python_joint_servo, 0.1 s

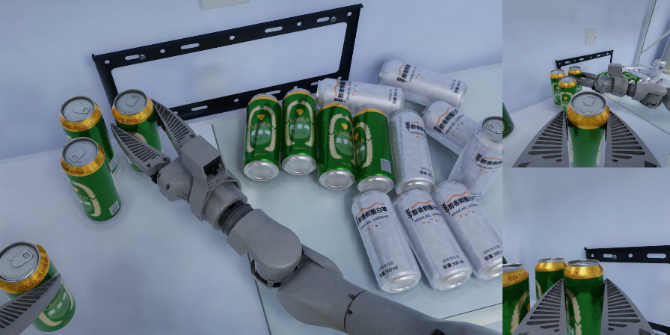R joints -53 -1 -74 -48 36 31 -4, 597 285 122, 66 75 5, 75 -66 -1, 69. L joints 155 0 -52 -146 -32 14 -48, 283 345 187, 86 -32 -40, -34 -94 2, 71. Camera 24 36 826, 57 6 -82, 10 -100 0
right.servo_j([-0.922, -0.025, -1.288, -0.839, 0.629, 0.547, -0.065])
right.gripper.move(0.069)
left.servo_j([2.706, 0.005, -0.908, -2.547, -0.557, 0.249, -0.832])
left.gripper.move(0.071)

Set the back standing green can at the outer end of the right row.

right.servo_j([-0.923, -0.014, -1.282, -0.819, 0.638, 0.555, -0.060])
right.gripper.move(0.084)
left.gripper.move(0.030)
